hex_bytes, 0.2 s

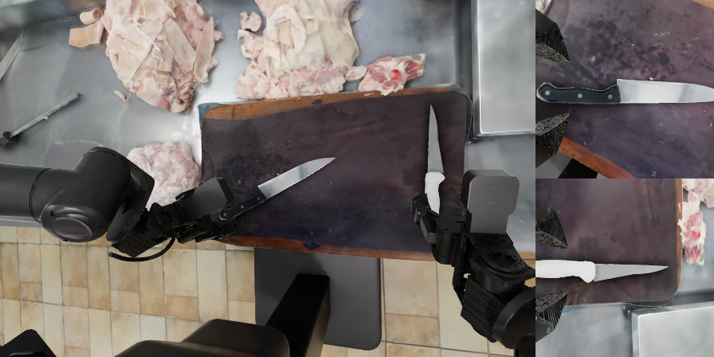R 144 627 -45, 0 93 37, 100 0 0, 51. L -294 629 -75, 10 99 6, 48 0 -88, 59. Camera 750, -30 95 -2, 95 30 0

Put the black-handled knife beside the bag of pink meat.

80080080080080080072883E83C8127EF7F77E85EC
